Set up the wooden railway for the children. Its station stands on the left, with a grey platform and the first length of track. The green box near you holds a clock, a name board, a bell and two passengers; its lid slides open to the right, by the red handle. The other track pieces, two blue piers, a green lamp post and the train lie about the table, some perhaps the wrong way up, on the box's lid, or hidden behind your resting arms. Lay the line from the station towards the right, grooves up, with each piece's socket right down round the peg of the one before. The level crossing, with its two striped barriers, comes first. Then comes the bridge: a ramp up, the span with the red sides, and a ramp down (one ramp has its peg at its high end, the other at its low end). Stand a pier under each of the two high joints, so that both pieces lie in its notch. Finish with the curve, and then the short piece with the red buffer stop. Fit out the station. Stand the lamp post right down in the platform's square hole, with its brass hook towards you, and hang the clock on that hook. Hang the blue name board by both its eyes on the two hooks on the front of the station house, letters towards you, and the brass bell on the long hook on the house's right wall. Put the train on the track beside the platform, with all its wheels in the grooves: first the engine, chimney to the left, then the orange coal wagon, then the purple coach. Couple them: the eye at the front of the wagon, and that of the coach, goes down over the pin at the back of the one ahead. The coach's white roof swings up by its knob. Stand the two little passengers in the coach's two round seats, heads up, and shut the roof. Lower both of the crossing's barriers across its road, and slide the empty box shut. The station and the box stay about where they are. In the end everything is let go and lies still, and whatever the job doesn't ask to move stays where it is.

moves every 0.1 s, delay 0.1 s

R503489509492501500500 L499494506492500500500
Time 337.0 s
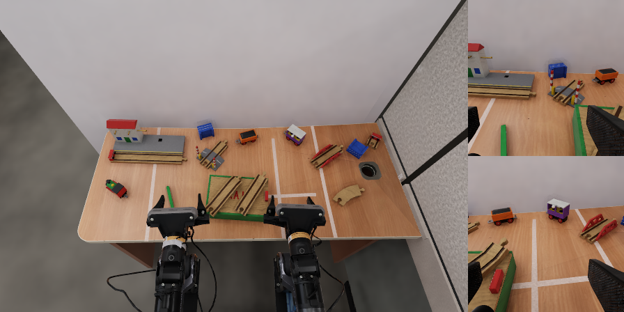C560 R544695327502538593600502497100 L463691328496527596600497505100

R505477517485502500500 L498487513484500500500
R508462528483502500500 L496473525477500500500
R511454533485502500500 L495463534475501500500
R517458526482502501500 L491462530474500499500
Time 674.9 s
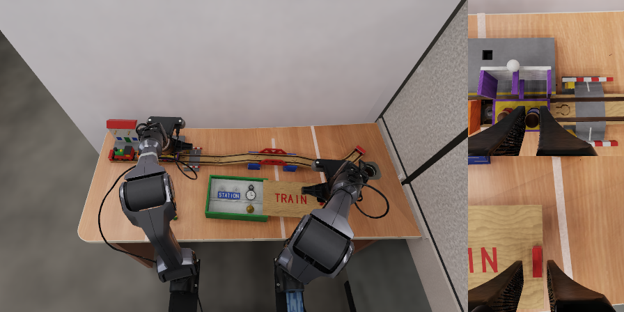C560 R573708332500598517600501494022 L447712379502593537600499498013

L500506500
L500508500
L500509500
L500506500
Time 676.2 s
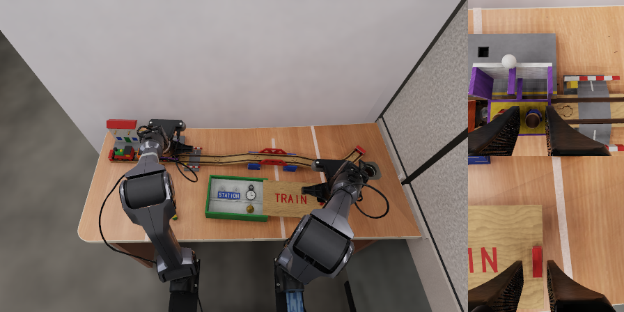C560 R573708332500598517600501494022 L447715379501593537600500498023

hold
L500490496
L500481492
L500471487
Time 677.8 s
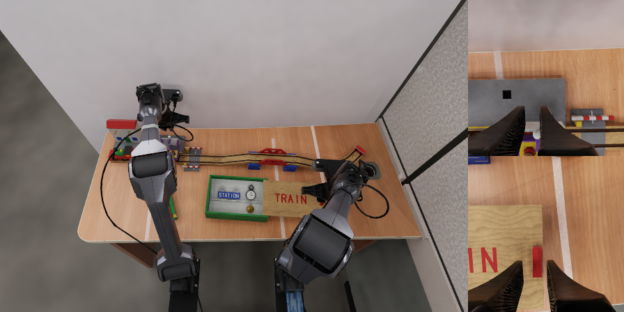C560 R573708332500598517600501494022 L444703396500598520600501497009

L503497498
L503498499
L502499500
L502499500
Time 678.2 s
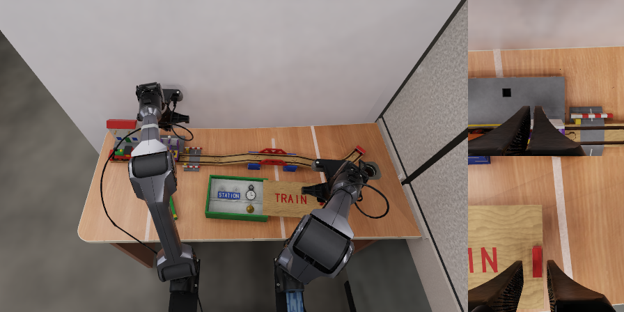C560 R573708332500598517600501494022 L444703395500598520600501497004

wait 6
L500508500
L500516500498499500500
L500523500
L500527501
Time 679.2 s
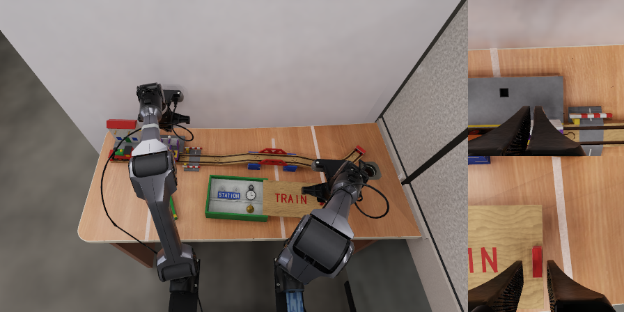C560 R573708332500598517600501494022 L444705395501598518600500497004

L499520503
L498511504
L498501497
L498496489
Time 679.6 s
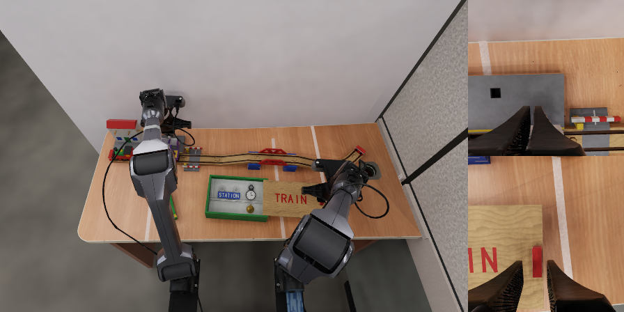C560 R573708332500598517600501494022 L445710394501599516600499497004

L498491484
L497489480
L496492479
L495494479501499501500
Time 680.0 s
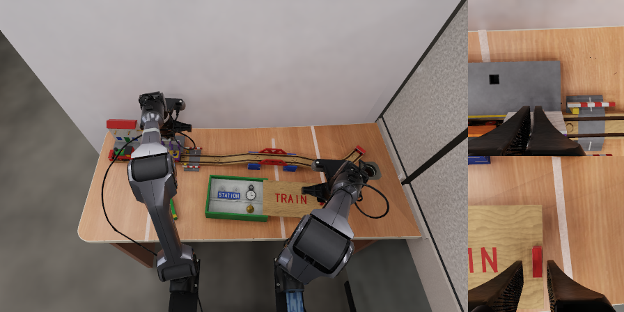C560 R573708332500598517600501494022 L446708389501599516600499497004

L495498479
L495501480
L494503483
L494505486503499501500
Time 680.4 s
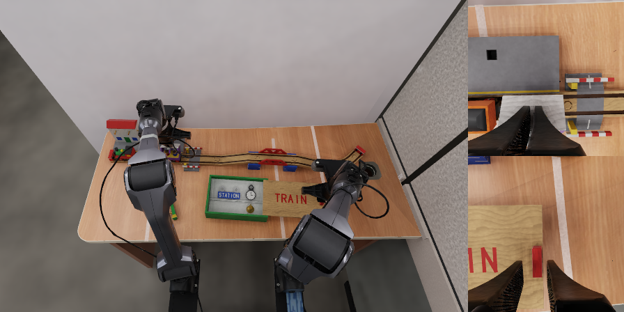C560 R573708332500598517600501494022 L446708381501599514600499497004

L494505491503499501500
L495505494503499501500
L495502499503499501500
L496500501503499501500
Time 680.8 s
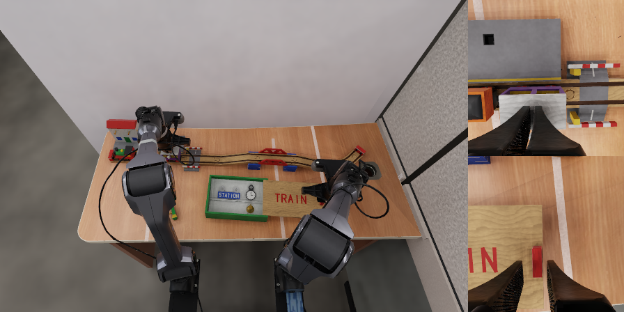C560 R573708332500598517600501494022 L445710377501599515600500497004

L496500500
L496500500
L496500501
L496500501
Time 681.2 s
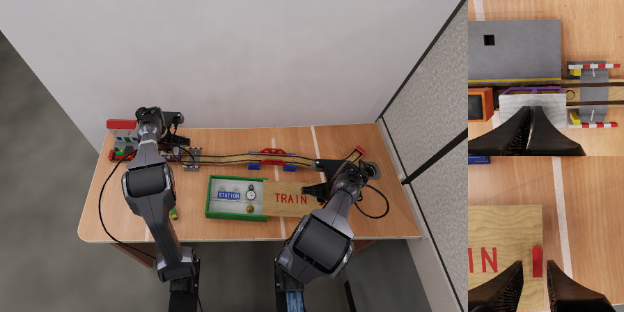C560 R573708332500598517600501494022 L445710377501599515600500497004

L496500500
L497500500
hold
hold
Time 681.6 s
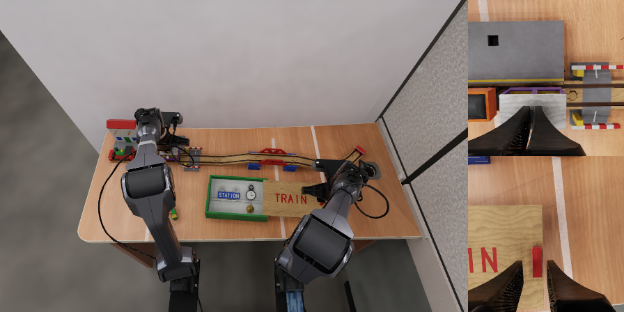C560 R573708332500598517600501494022 L444710377500599517600500498004

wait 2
L500487500
L500475500
L516478490498500499500
L532485481495501499500
L549495471492501498500
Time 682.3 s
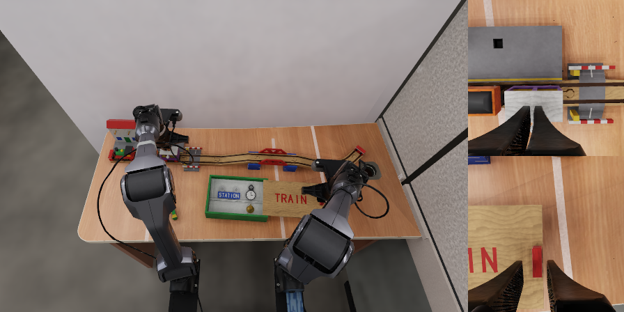C560 R573708332500598517600501494022 L446705376500598517600500497004

L558501465490501498500
L561502462490500498500
L561502461490500499500
L560501462490500499500
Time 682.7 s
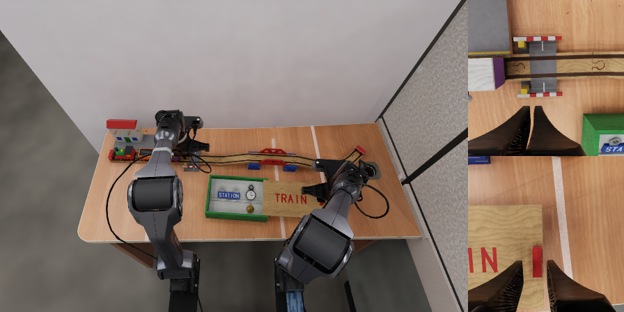C560 R573708332500598517600501494022 L465705366503600509600497496004

L560501462489500499500
L559501462489500499540
L560501461490500499540
L552507463489499500540
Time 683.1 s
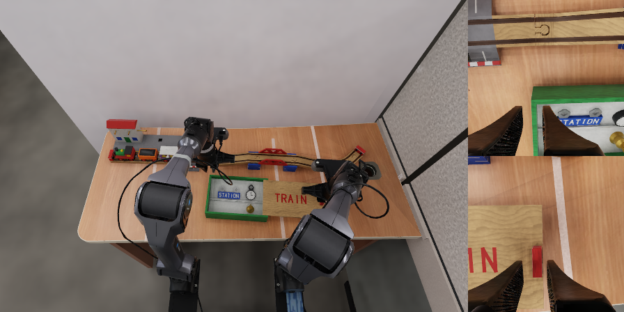C560 R573708332500598517600501494022 L484706355504600499600496494028

L544512467488499501540
L526510478490499501540
L512507486493499501524
L503503492495499501508
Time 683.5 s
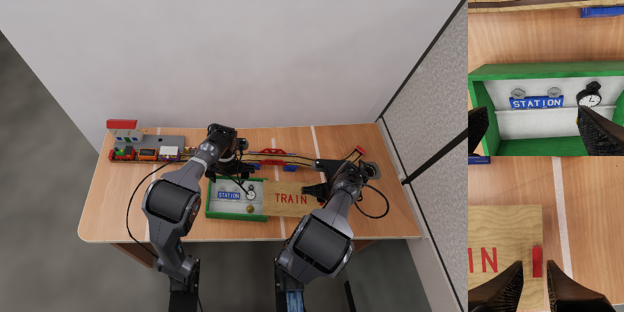C560 R573708332500598517600501494022 L497708347504600492600495494086

L501502494496499501500
L501502494496499501500
L501502494496499501500
L501501496497500501500
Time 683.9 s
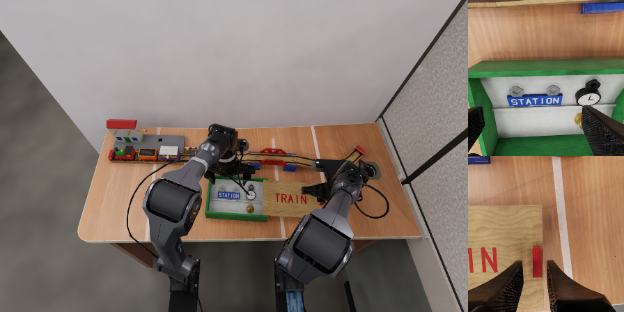C560 R573708332500598517600501494022 L498709346504599490600495495090

L501500498
hold
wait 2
L500510496495500502500
L500522492491500503500
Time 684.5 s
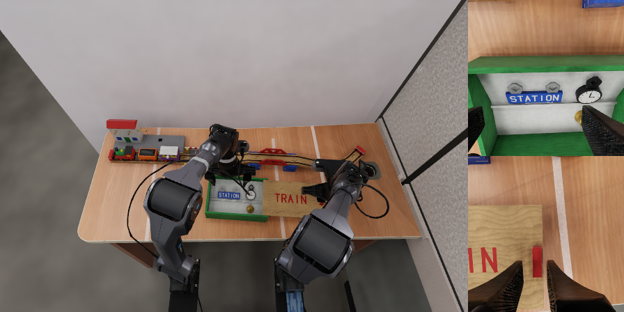C560 R573708332500598517600501494022 L498710345503599488600496495090

L499531489489501504500
L499534488489501504500
L499529490493501503500
L499523493496501501500
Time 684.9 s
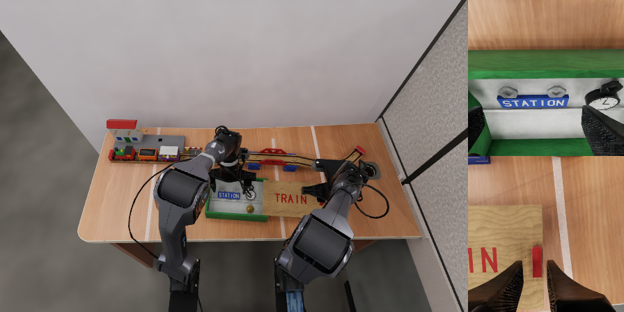C560 R573708332500598517600501494022 L498719342499597476600500495090

L500514498
L501507502
L501504503
L501503503
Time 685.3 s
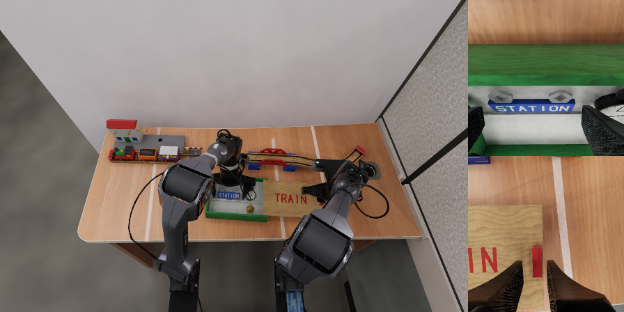C560 R573708332500598517600501494022 L497722340498596472600501495090

L501503503
L500503503
L500503502502500499495
L500502501501500500495
L500501501501500500492
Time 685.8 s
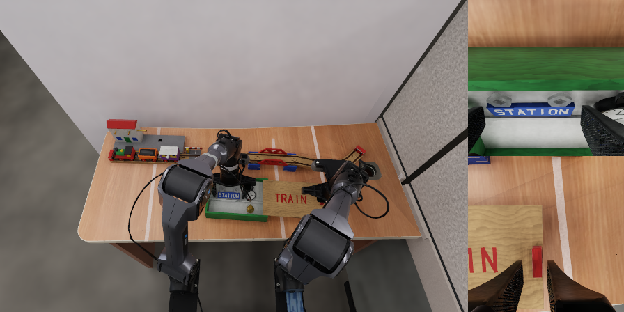C560 R573708332500598517600501494022 L498723340498596473600500495088

L499500501501500500492
L499500500500500500492
L499500500500500500492
L499499500500500500492
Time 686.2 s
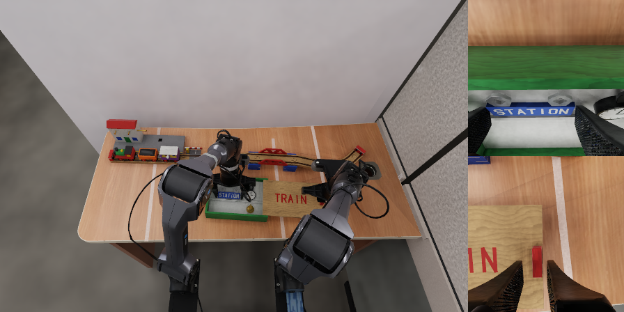C560 R573708332500598517600501494022 L498723340498596473600500495077

L499499501500500500492
L499500500500500500495
L500500500501500500495
L500500501501500500506
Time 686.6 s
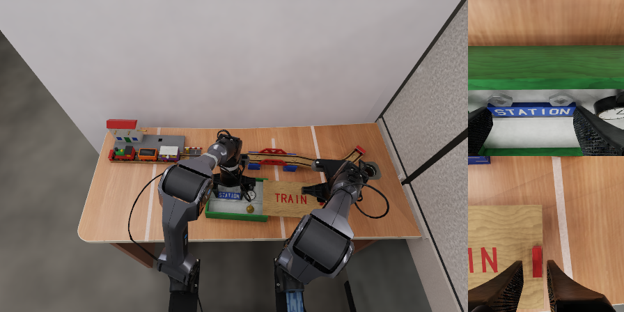C560 R573708332500598517600501494022 L498723340498596473600500495075

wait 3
L499481501505500499500
L497462501509499497500
L484447507515499497500
L471442512517499498500
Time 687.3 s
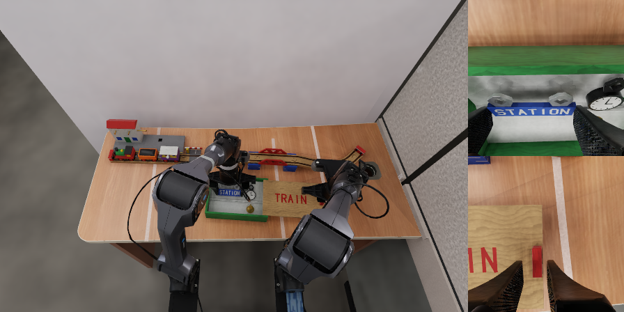C560 R573708332500598517600501494022 L498717342502598481600497495075

L453450516518499500500
L444459520519500502500
L438474523518500502500
L435485526518500502500
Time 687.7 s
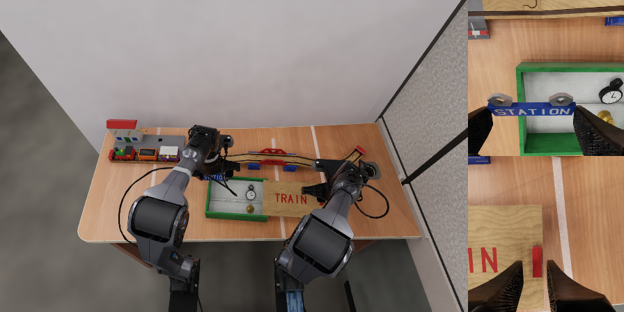C560 R573708332500598517600501494022 L483701348503600503600497496075

L435492529519501501500
L435495531520501501500
L435495532520501501500
L437494533521501501500
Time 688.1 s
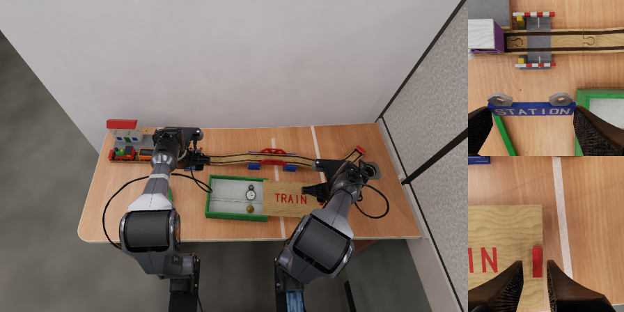C560 R573708332500598517600501494022 L461700357502597522600499497075

L437494533521501501500
L437496533520500500500
L436498534519500500500
L436495535520500500500
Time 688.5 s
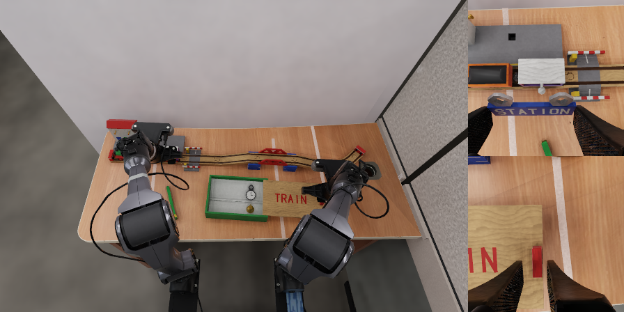C560 R573708332500598517600501494022 L439699366502590543600499497075

L435495537521500500500
L434496536522500500500
L435504536522500500500
L437511534523500501500
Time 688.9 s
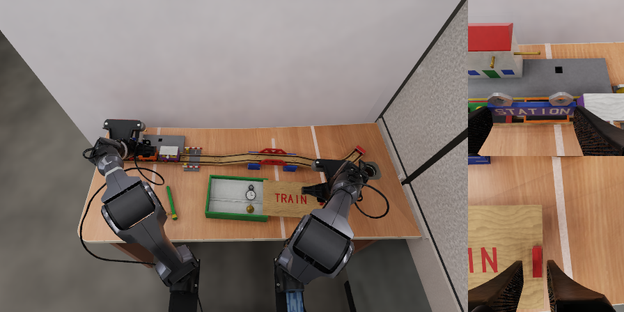C560 R573708332500598517600501494022 L418701377503579562600499497075

L453517531518500501500
L468520527514500500500
L484511519508500500500
L494501512505501500500
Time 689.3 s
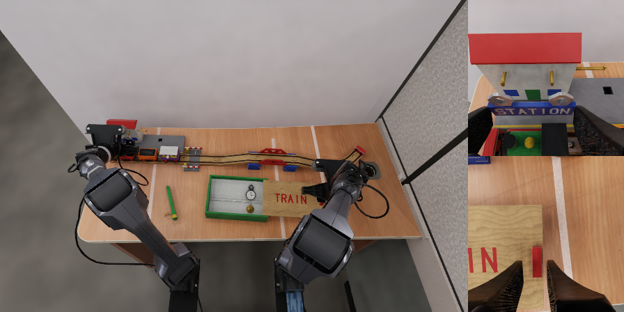C560 R573708332500598517600501494022 L403709385501567574600500498075

L498494508504500500500
L498493506503500500500
L499493506
L499494505
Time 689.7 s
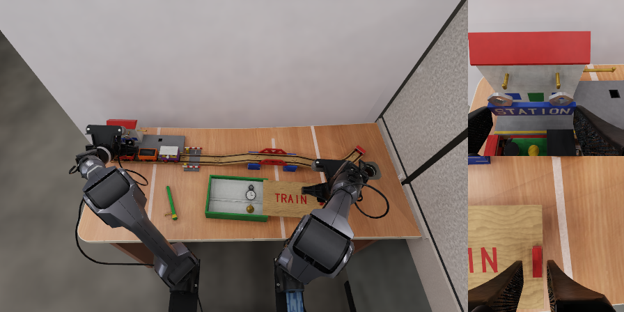C560 R573708332500598517600501494022 L402709386501566575600500498075

L500495504
L501497503
L502499502
L502500501
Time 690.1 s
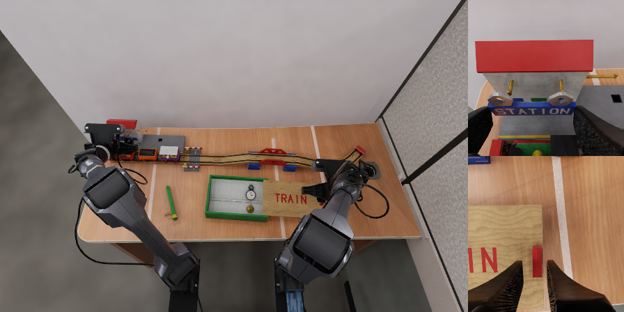C560 R573708332500598517600501494022 L401708387500565576600501499075

L502500501
L502500500
L502500500
hold
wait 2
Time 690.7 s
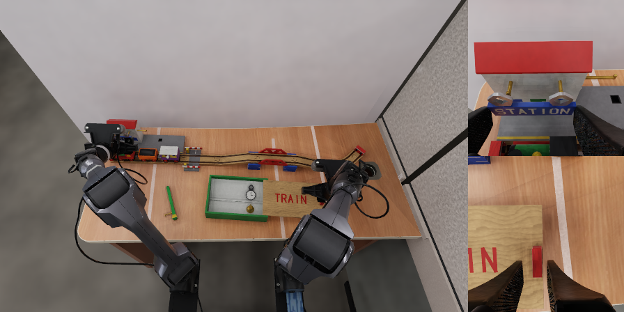C560 R573708332500598517600501494022 L401708387501564576600500498075

hold
L501503501
L501505501
L502507502
L502509502
L501507501
L500506499
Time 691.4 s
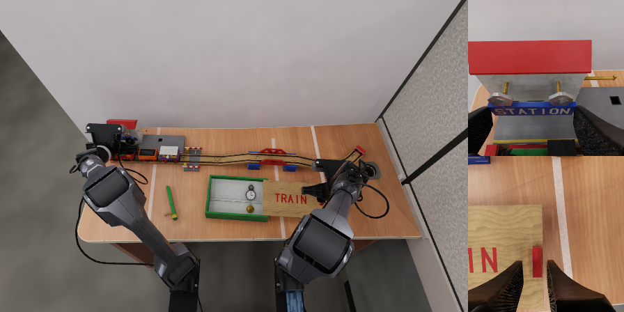C560 R573708332500598517600501494022 L402709388502564577600500498075

L499504498
L499503498
L499504498
L499504498
L499503498
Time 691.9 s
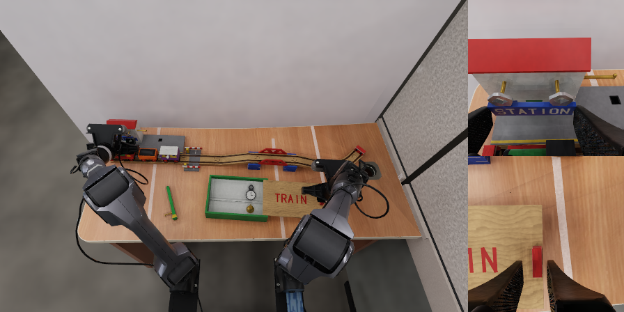C560 R573708332500598517600501494022 L402710388502564577600499497075

L499502499
hold
hold
hold
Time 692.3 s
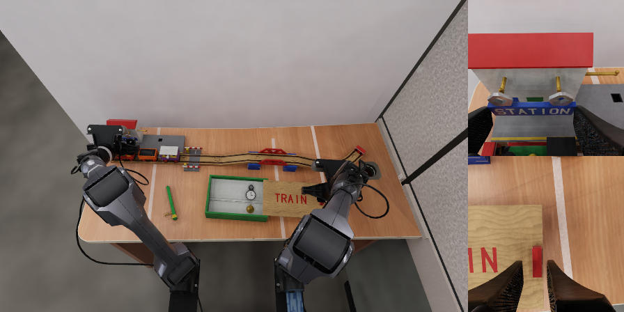C560 R573708332500598517600501494022 L402711388501565576600500498075

hold
L500499502
L499499504
L499499505
L498499506
L498498507
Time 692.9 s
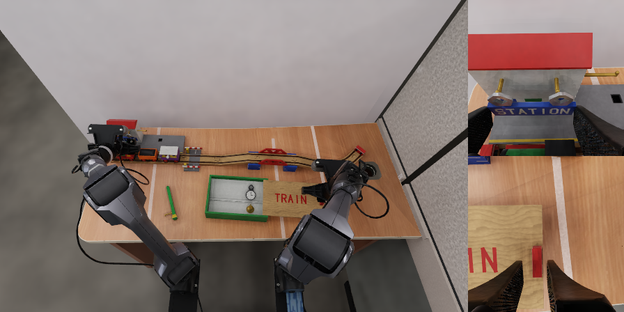C560 R573708332500598517600501494022 L403711389502565576600500498075

L498498507
L499499508
L500501508
L500501505
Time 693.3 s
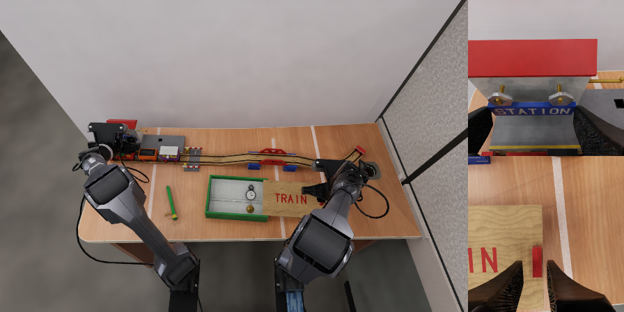C560 R573708332500598517600501494022 L402711390501564576600500498075

L499500503
L499499502
L499499502
L499499502
L499498502
L499499502
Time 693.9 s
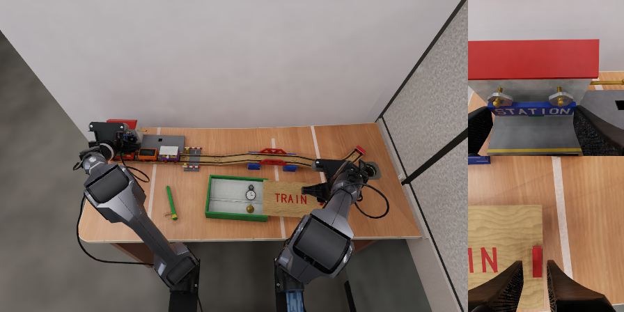C560 R573708332500598517600501494022 L402712391501565576600500498075

L499499501
hold
hold
hold
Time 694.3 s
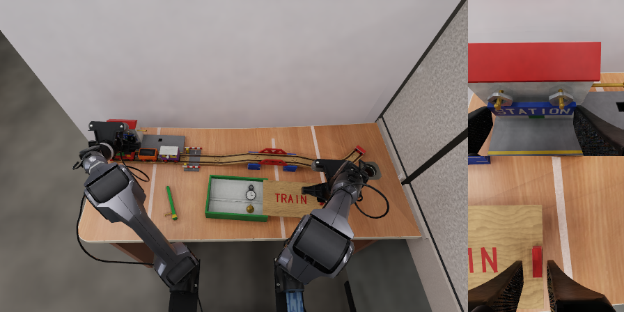C560 R573708332500598517600501494022 L402711392501565576600500498075

R511486496504507499500 L500499500500500500514
R522471493508514498500 L500499500500500500513
R533456489511521497500 L500494492500500500507
R537449487513525497500 L500488485
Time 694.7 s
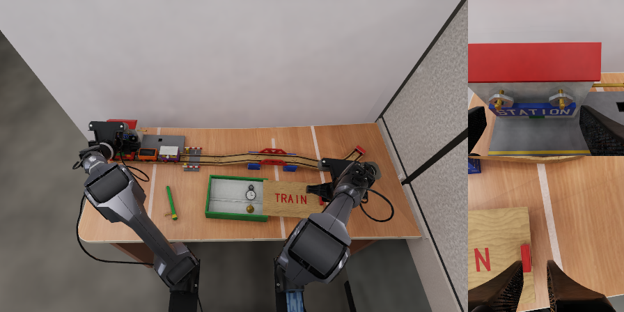C560 R577702331505597522599499485022 L402711392501565576600500498087

R539446485514526497500 L500482478
R539446485515527496500 L501478474
R536450486514525497500 L518484473498506502500
R532454488513523498500 L535492474495512505500
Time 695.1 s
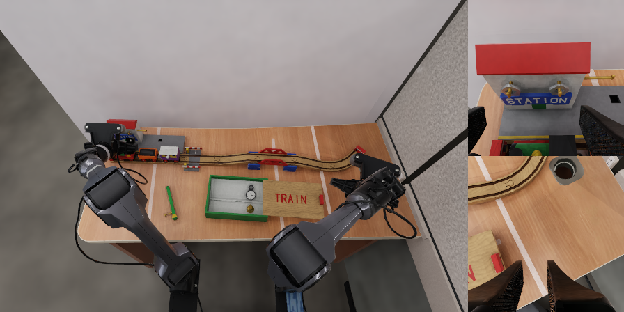C560 R591685327518592534590498457022 L402707386500565576600501498087

R519471492508515499500 L552498473492518509500
R508486496504508500500 L563500472490521511500
R500496499502503501500 L567500471489523513500
L566500470489523513500
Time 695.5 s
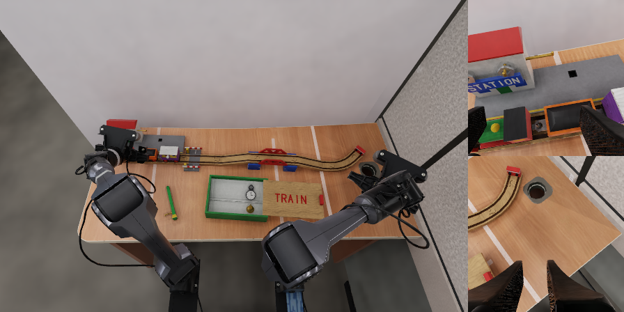C560 R598676324527589538582500443022 L417705377507572569598509480087

L563500469489522513500
L561501469490521513500
L561501468490520513460
L561502468489520513460
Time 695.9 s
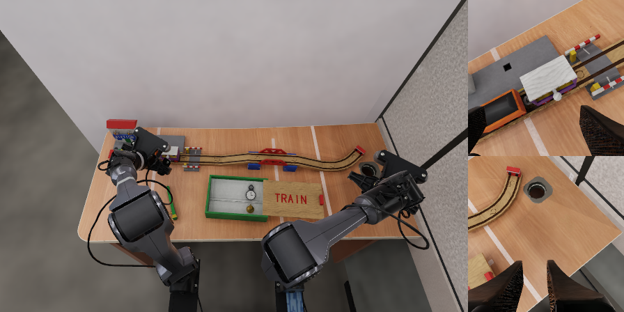C560 R598676324526589538582501442022 L440705368514581557586518453080

L559501469489520514460
L558502469490520514475
L558502468489519513488
L559503466489519512500
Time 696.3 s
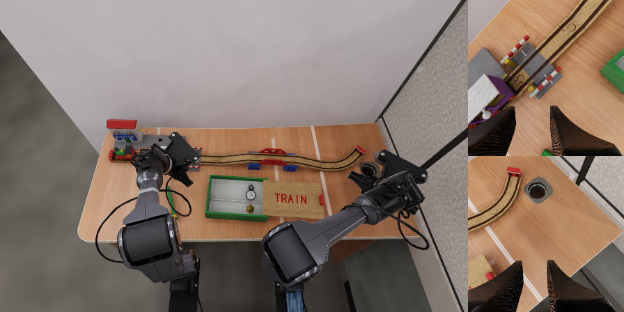C560 R598675324526589538582501442022 L460704359513589545568525431031

L558503465488519513500
L558503465488519513500
L556502466489519513500
L556500469489519513500
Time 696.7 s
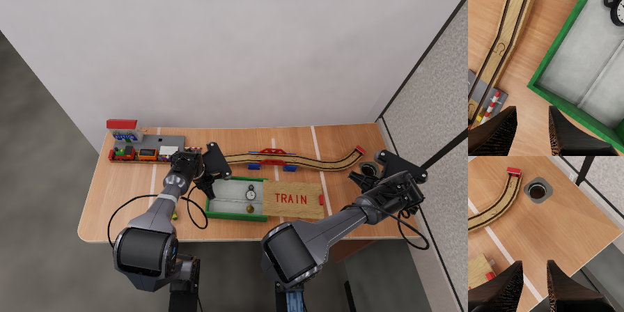C560 R598675324526589538582501442022 L481705348509595530545523414029

L556501470489519514500
L556503470489519514500
L555503470489519514500
L555503470489520514500
